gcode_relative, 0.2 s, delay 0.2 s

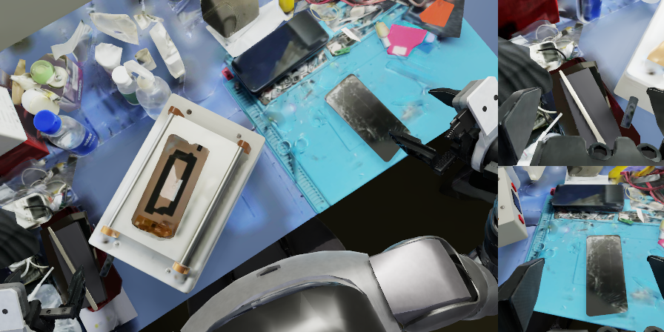R 169 -274 182, 74 33 -59, 37 -93 -6, 81. L 156 281 121, 74 -25 -63, -32 -95 0, 81. Camera 90 3 724, 17 -7 -98, -37 -93 0

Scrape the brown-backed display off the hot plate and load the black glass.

T2 G91 G1 X-10.8 Y-4.5 Z-13.5 A-0.8 B-2.3 C4.9 S81.4
